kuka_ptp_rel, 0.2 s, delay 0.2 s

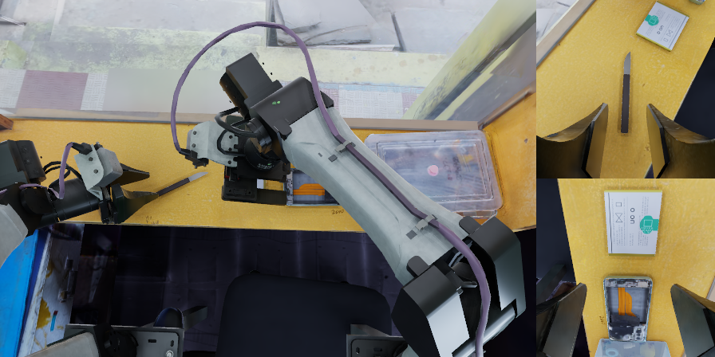R joints 37 116 96 -61 -17 -52, 308 10 83, -5 32 -95, 100 2 -4, 86. L joints 23 87 40 -29 66 72, 284 219 71, 45 -80 -40, -86 -51 6, 39. Camera 130 -2 703, 27 1 -96, 3 -100 0

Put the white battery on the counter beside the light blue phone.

R: PTP_REL {A1 0.07, A2 -0.06, A3 0.17, A4 0.00, A5 0.10, A6 0.17}
R: GRIP(87.0)
L: PTP_REL {A1 0.02, A2 0.00, A3 0.35, A4 -0.33, A5 -0.06, A6 0.27}
L: GRIP(40.4)
